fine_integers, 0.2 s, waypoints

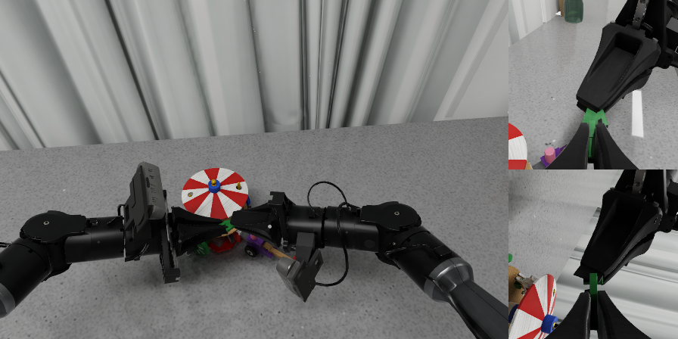R 303 -41 197, 35 91 -24, -5 27 96, 4. L 299 1 192, 18 -95 -26, -98 -18 0, 3. Camera 2 -30 654, 66 -7 -75, -10 -99 0
30337,-4119,19722,2558,22363,17129,376,29909,51,19239,15530,-12895,11878,329

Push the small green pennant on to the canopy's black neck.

30281,-4132,19661,2587,22226,17250,0,29872,62,19277,15431,-12946,11843,1386
